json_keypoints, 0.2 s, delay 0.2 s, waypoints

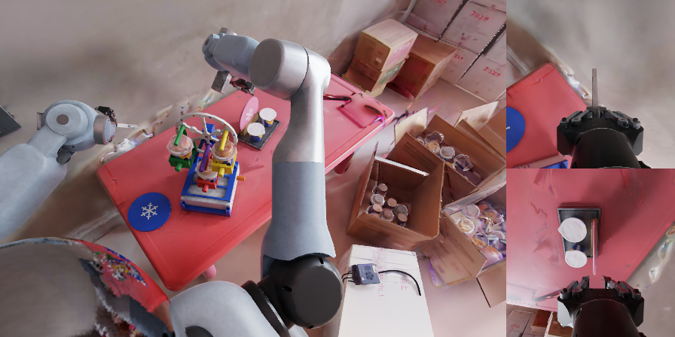R 637 -571 184, 19 -47 -86, 92 39 -1, 27. L 657 -93 296, 68 -21 -70, 52 -54 66, 11. Camera -22 -100 883, 44 -33 -83, -59 -81 0
{"right": {"points": [613.8, -515.0, 287.1, 615.3, -580.4, 183.7, 658.6, -562.1, 183.5]}, "left": {"points": [575.5, -68.5, 380.9, 665.0, -101.6, 306.7, 648.9, -85.0, 286.2]}}

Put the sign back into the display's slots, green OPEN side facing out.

{"right": {"points": [612.6, -515.7, 287.1, 614.3, -580.8, 183.5, 658.6, -561.5, 183.4]}, "left": {"points": [594.0, -59.0, 385.5, 678.4, -89.5, 305.1, 666.5, -80.6, 291.8]}}
